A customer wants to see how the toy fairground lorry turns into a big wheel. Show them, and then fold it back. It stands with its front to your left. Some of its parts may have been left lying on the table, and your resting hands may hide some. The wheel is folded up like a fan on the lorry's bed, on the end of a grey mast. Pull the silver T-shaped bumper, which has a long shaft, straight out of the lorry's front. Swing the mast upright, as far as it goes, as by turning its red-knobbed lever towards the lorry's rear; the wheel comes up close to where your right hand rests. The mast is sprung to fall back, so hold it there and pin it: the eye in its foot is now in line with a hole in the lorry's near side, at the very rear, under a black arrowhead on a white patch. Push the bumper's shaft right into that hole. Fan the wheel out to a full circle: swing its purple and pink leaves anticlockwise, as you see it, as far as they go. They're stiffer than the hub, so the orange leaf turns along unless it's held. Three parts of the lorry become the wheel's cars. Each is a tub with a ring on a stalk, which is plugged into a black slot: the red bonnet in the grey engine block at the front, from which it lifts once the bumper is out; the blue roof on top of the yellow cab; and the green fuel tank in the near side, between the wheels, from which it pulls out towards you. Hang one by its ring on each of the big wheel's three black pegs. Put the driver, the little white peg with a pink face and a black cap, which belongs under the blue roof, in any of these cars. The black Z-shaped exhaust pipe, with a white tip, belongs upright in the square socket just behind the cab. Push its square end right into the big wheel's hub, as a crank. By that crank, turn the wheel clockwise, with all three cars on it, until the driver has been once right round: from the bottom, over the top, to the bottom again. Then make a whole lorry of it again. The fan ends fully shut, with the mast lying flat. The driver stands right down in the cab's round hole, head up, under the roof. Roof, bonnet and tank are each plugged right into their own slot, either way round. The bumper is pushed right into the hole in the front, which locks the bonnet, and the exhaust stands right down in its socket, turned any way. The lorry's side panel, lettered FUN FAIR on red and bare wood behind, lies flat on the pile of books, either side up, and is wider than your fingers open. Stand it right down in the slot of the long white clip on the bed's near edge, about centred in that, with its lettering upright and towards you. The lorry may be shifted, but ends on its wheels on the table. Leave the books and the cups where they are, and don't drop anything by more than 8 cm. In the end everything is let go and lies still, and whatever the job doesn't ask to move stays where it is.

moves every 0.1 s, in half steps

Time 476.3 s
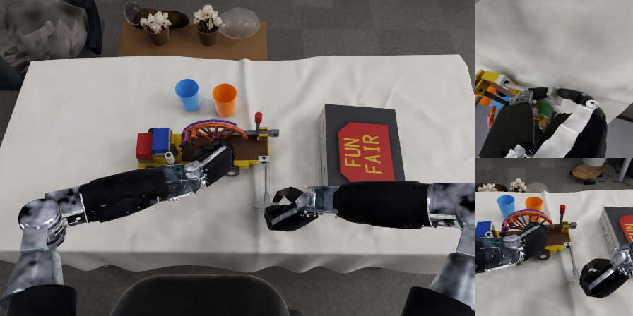C565 R523684304448573545472535411011e588607275 L487676340497551586600500503025e419634280

R483472496498520502494 L498502500500500500517
R488480498498512502494 L498498502502500500506
R492484499500512500494 L499492492
R492484501500518500494 L499486480
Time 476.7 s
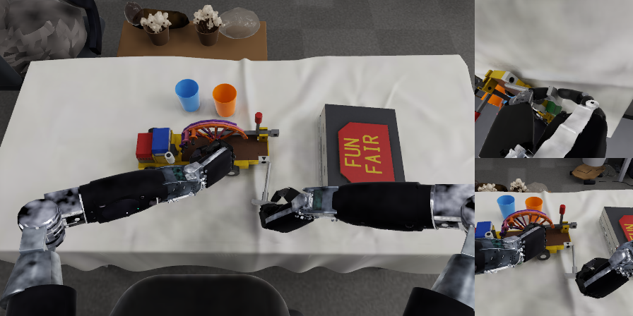C565 R522680304454573550461534414011e589607275 L487676338497551586600500503033e418633280

R488484502498520500494 L501484476
R490488501498516500494 L500486482
R490490501498516500494 L500484482497498494500
R490490501496520501494 L501482480497496490500
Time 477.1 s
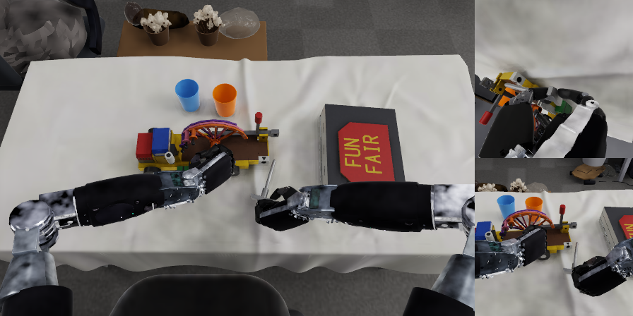C565 R521678305462574555449533420011e589607275 L487673334498552585600498504033e416632279

R490490499496522501494 L501480478496496488500
R492494499498514500494 L500488484497498490500
R490494499498514498494 L498486484494496487505
R490492501496522499494 L499484480489494479505
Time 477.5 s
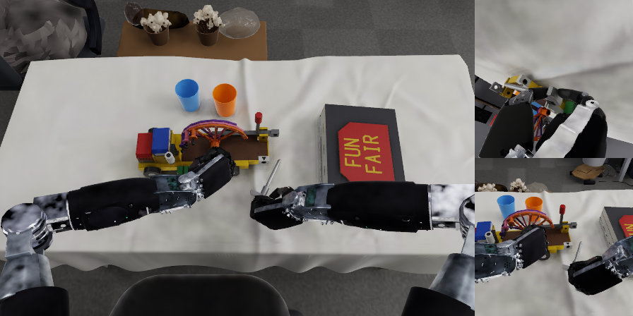C565 R520677305471576559438532428011e588608275 L487670330501556583599489507034e413633277

R488492502496522499494 L499482480489492477500
R490494503498524498494 L495484480491492477500
R488494504498526498494 L495482478491494475500
R490494501496522499494 L493486481491494479500
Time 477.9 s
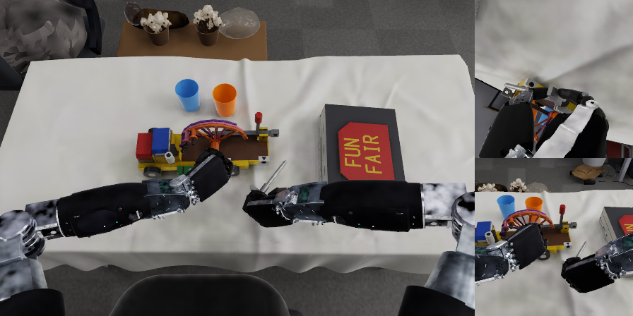C565 R519675306484578561426532440011e587610277 L487667326507562578595473513035e409634275

R490496503496524499494 L491486481489494477505
R491496505498528498494 L491484477488494473505
R490496503498522500494 L492488483491496479500
R490498503498522498494 L490490483491496477500
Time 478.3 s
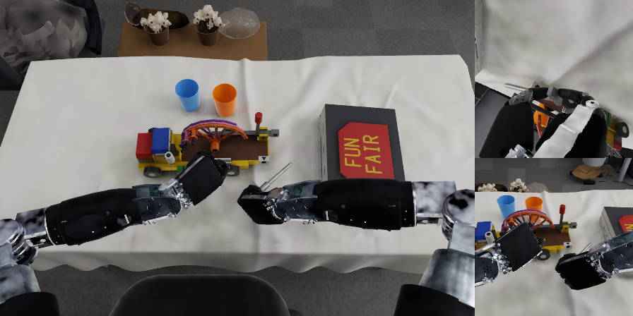C565 R518675307498579561417532454011e585612278 L485664322515566574589458519036e405636271

R491500505498528498494 L487486480488494473500
R490500503498522500494e491522505 L488490484491496479500
R490502503498522498494e489522506 L486490486493496479505
R492504503498528498494 L483488482488494473505
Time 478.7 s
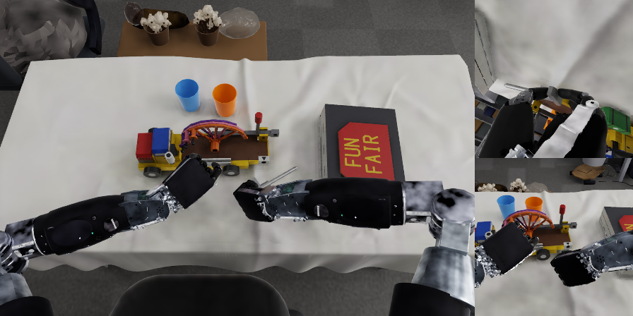C565 R517675308511580559410534471011e582616280 L483662318525568569579445525037e400638266

R490502501500522500494 L486492486491496479500
R492506501498522500494 L484492486491498479500
R490508503498528500494 L479490483488496473500
R490506503500522500494e476492513 L480492487491496479500
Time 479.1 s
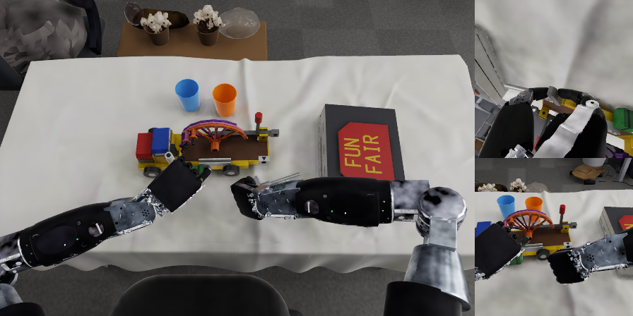C565 R516677309522580555407534488011e579619281 L480660315535568565568434532037e396639261

R492512501500520500494e474486514 L482494486493496479505
R494516503504526499494 L480492485491496475505
R494518501502522500494 L480494487491496479500e480496472
R496520497500510500494 L478494489491498479500
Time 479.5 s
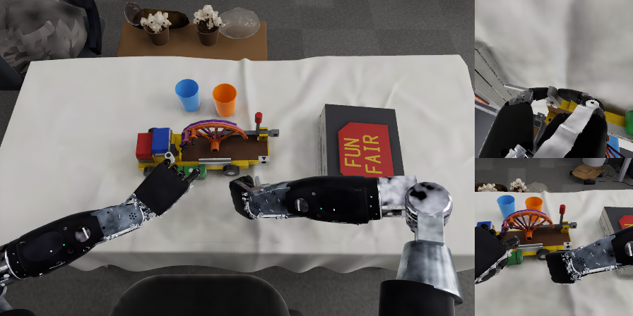C565 R516680309531579552406534504011e575618283 L476659312545565561556426537038e392640255

R496524499e477484511 L476492485491498475500
R498522498500502500494e475476511 L476496487491496479500
R498510502 L478498487491498479505
R496512501 L476494487491498475505
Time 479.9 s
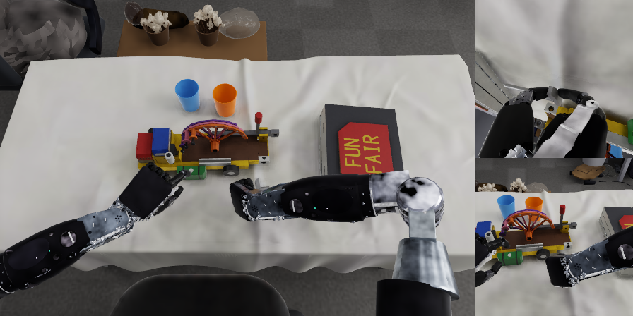C565 R516684309532579552406534505011e572616285 L472658309556560558541420543039e388641248

R496512501 L474496489491498479500
R498508498e483480506 L474496489491498479500
Re481472507 L474494487491498477500
R496496503 L474496487491498477500
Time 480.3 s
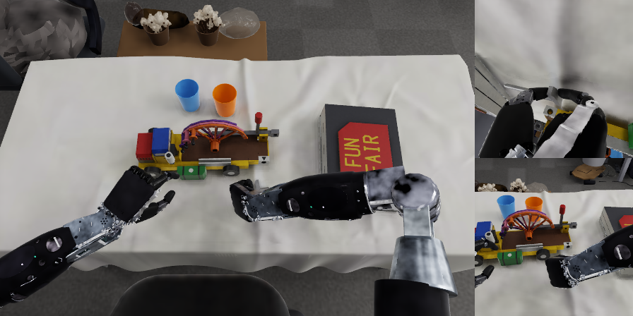C565 R516685309532579552406534506011e570614285 L467656307565553554527417549039e386641241

L472496490491498479505
L472496490491498479505
Re486480504 L472496490491498479500
Re482476504 L481500494494498487500
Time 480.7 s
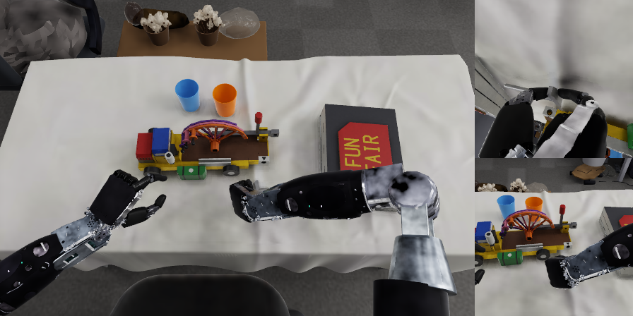C565 R515685309532580552406534505011e569612286 L462656305572546552513417555040e383640235

R498496502 L481498494494500489505
L477494493492500483505
L471496492491498481500
L479500495494498487500
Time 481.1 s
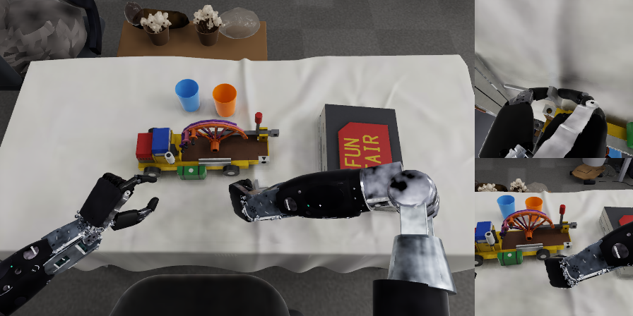C565 R515685309532579552406534505011e568611286 L457655303577540550503419559041e382639231

Re484478504 L479500495494498487500
Re482476504 L473496494494500483500
L469498494491498481500
L475498495494498485500
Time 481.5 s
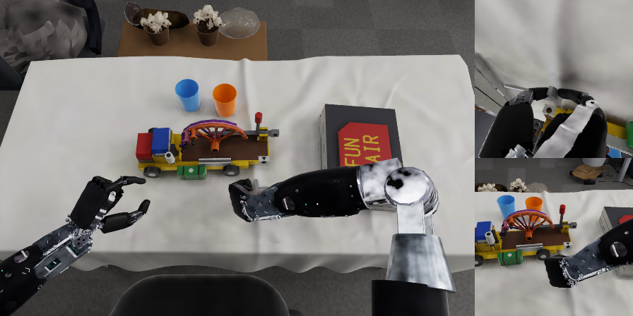C565 R515685309532579552406534505011e566609286 L453654302582532548492423563041e381637227

L477498495494500487505
L473496496492500485505
L469496496492498483505
Re486484502 L471496496494498485500
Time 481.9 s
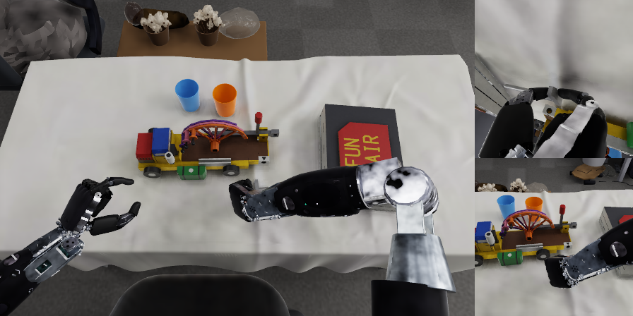C565 R515685309532580552406534505011e566608286 L447653301585524547483428567043e380635224

Re486482502 L473498496494500485500
L471496496494500485500
L471496496494498485500
L471496496492498485500
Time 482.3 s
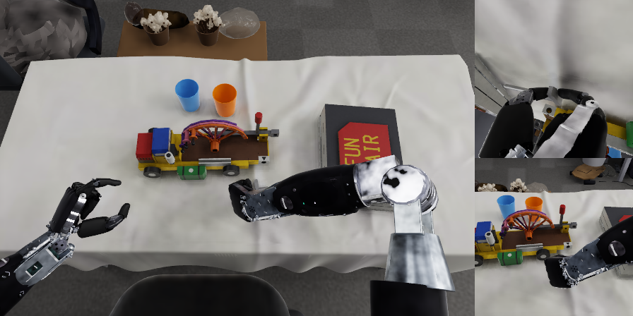C565 R515685309532579552406534505011e564606287 L442653300587515546474434571043e380633222

L480498499495500491500
L480498499497500492500
L476496499496500486500
L471496498494500487500
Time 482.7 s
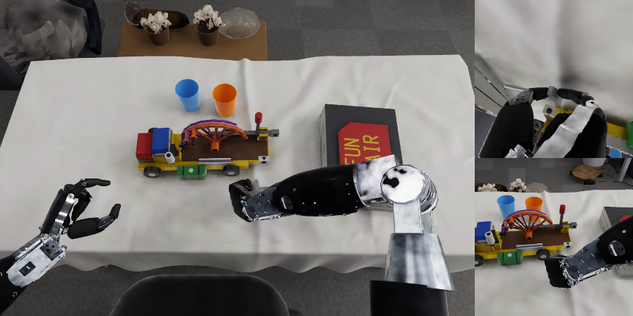C565 R515685309532579552406534505011e564606287 L437652300589508546468439573043e379631220

Re490488501 L471494498494500487500
Re490488501 L475496497494500489500
L476496499494500489500
L474494500494500489500
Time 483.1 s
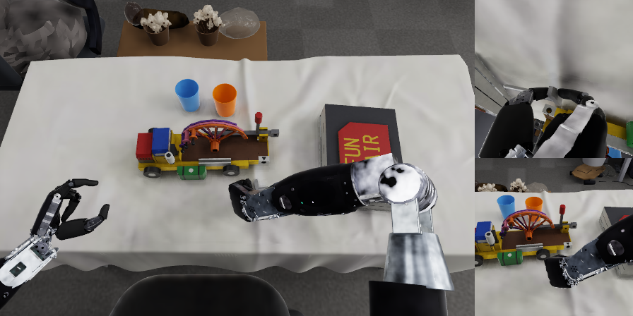C565 R515685309532579552406534505011e563605287 L431651299589501545462446575043e379628219

L476494499497500490500
L478496499497500492500
L480496501497500492500
L482496500497500492500
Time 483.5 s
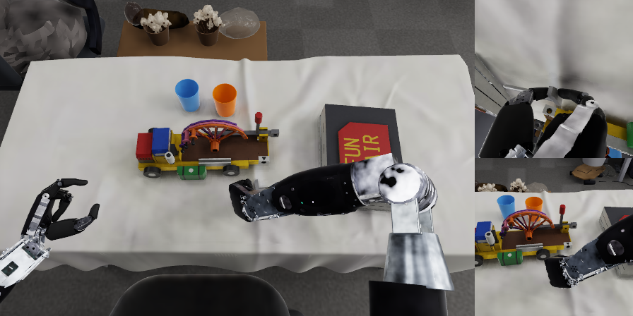C565 R515685309532579552406534505011e563605287 L427650299589496546459451577043e379627218

L484496500497500492500
L490498499
L492496499500500498500
L490494499499500496500
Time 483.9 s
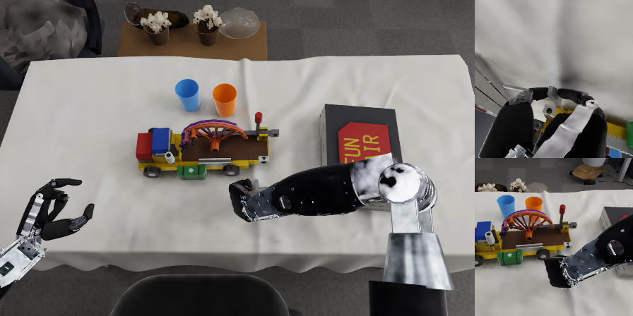C565 R515685309532579552406534505010e563605287 L424649299589493546456454577043e378626218

L488496502
Re492492501 L490498501499500496500
Re492490501 L490496499
L490496499497500496500
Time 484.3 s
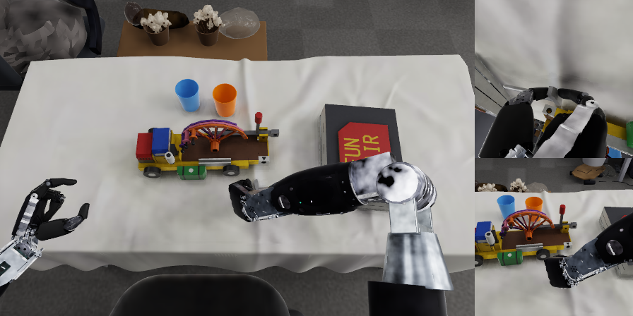C565 R515685309532579552406534505010e562604287 L422649299588491546455456577043e378625218

L492496501e501508492
L492496501500500498500e503514490
L492498499499500496500
L492498499499500496500
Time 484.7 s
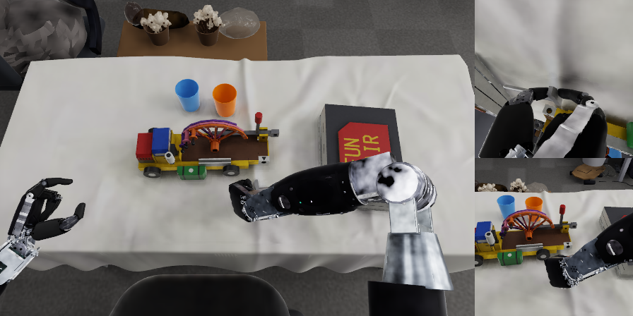C565 R515685309532579552406534505010e562604287 L420648299588489546454458578043e379626216

L490496501
L492496501499500496500
L492496501e503512492
L492496499499502496500e503516490
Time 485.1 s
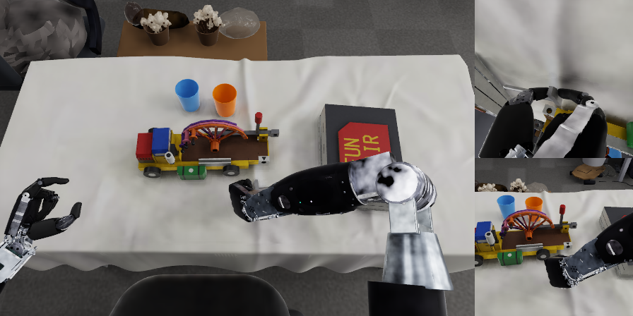C565 R515685309532579552406534505010e562603287 L419648299588487546453459578043e379627216

L492498501
hold
hold
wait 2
R500500500500500500522
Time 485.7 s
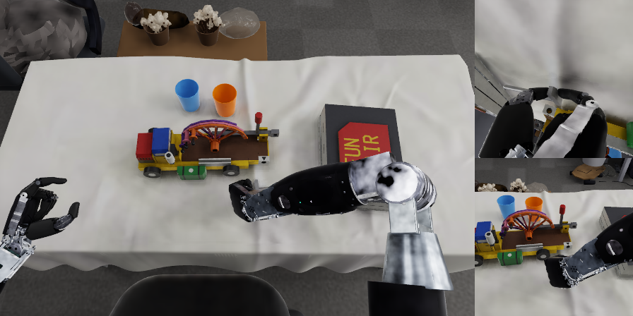C565 R515685309532579552406534505011e562603287 L418648299588486546453460578043e379628215

R500500500500500500522
R500500500500500500513
hold
hold
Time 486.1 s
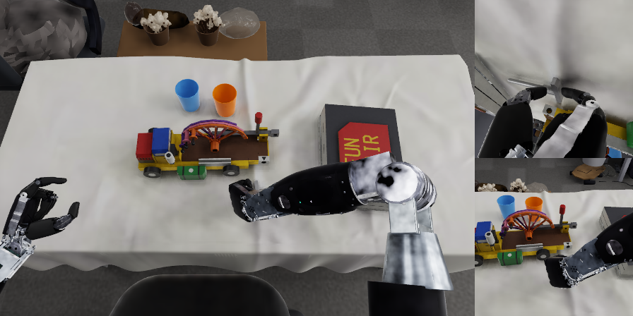C565 R515685309532579552406534505021e562603287 L418648299588486546453460578043e379628215

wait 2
R494486489
R489470479
R488456485
R493450493
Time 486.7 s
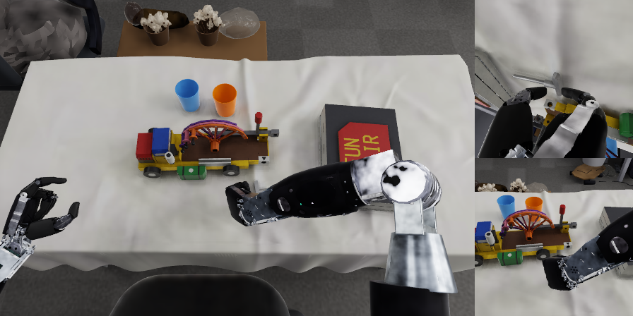C565 R514679306532579552406534505021e562600286 L418648299588486546453460578043e379628215

R496448499
R498448502
R500468502
R500488502e497484496
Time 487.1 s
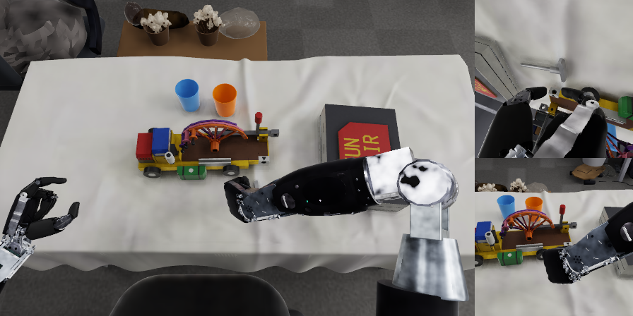C565 R513672305532579552406534505021e564595284 L418648299588486546453460578043e379628215

Re494490499
hold
hold
hold
R497502494501502506505 L512502500496498503507
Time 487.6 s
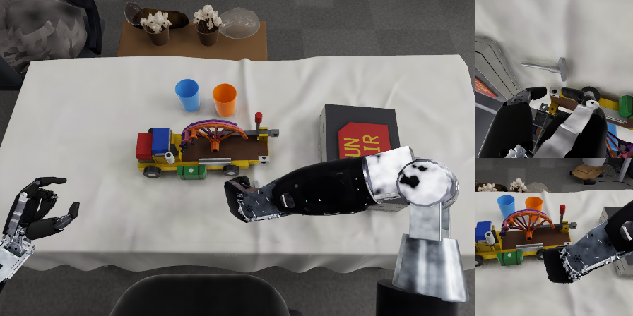C565 R513671305531579552406533505021e563594284 L418648299588487546452460578044e379628215

R496504488502504512505 L524504501495496505507
R496506486502504514500 L530506500495498507505
R496506486502506514500 L528506500493498507500
R496506486502506514500 L529504502493498505500
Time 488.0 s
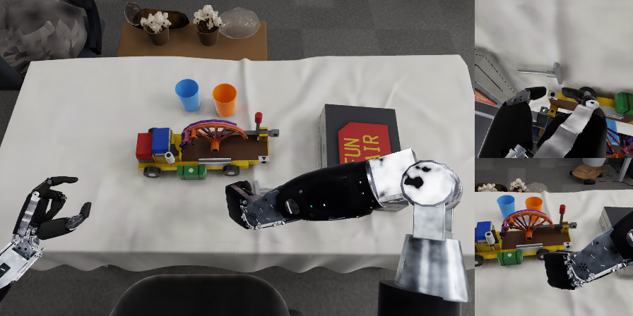C565 R512673303525581553403524509023e565595284 L424648300587493549453461579046e379628215

R497504490501504510500 L520504501
R499502494499502508505 L520502501496498503509
R501502494499502510505 L524504501495498505509
R503502494499504510500 L528504500495500507506
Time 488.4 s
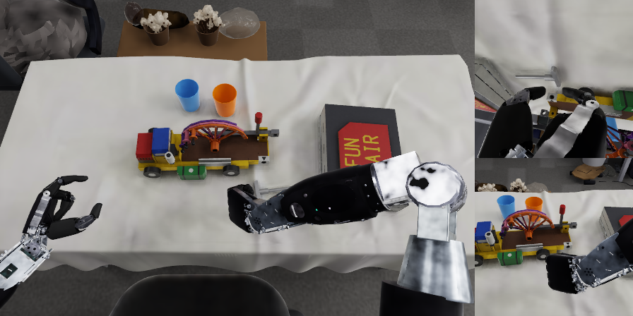C565 R512673301521583552402518511024e568596284 L429649300587498550453463580051e379628216

R501502492499502510500 L529504502495500505500
R501502492500502512500 L531504502495500505500
R501502492500504512500 L531504502495498505500
R501502494499504510500 L531502502495498505500
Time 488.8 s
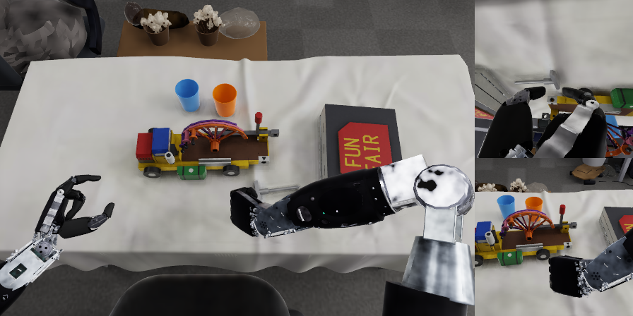C565 R512674299515584552401510513024e571597283 L435650301586503551454464581051e379630218

R501500496499502508500 L522502501495500505500
R503500496499502508505 L520502501495502505509
R503500494499502510505 L524504501495502505509
R503500494497502510500 L531502502495500505506
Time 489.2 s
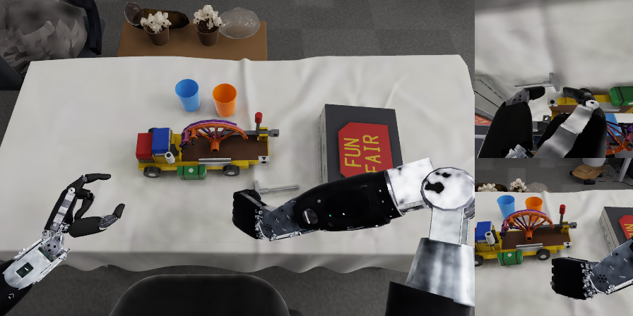C565 R512674298510586551401504514026e573598282 L439651301586509550455466583056e379631219

R503500496497502510500 L531504502495500505500
R505502495497504510500 L531502502495502505500
R505502493499504510500 L529502502495502505500
R503500494499502510500 L529502502495502505500
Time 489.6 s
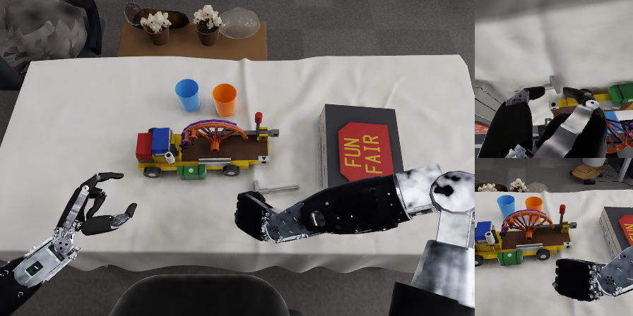C565 R513675297505587550401497515026e577600281 L445652302586514549457468585056e380634222

R503500496499502508500 L522502501
R504500497499502508500 L522502501496502503509
R504498497497502510500 L527504502493502505509
R506498497498502512500 L531504502495502505506
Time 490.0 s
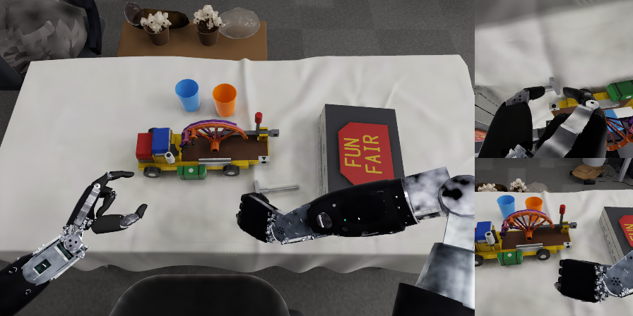C565 R514675296499587549402490516026e580601280 L450652302586519548459470586061e381637225

R507500495499502510500 L531502502495502505500
R507500495499502510500 L531502502495504505500
R505500495497502510500 L531502502495504505500
R506500497497504510500 L529504502495502505500
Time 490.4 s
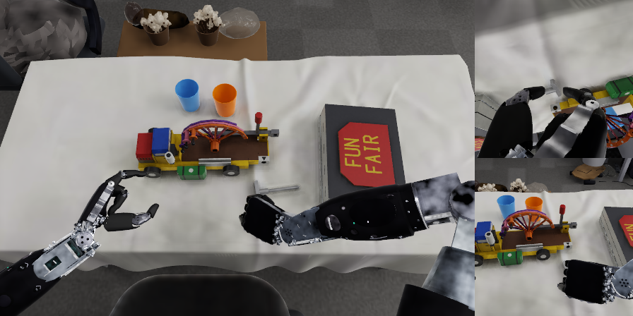C565 R515675295493588548403483517026e583602278 L456653303586524545461473588061e382640228

R504500497499504508500 L522502501496502503500
R506498497499502508506 L522502501495502505509
R506498497499502510506 L527504502495504505509
R508498497499502510500 L531504504495504505506
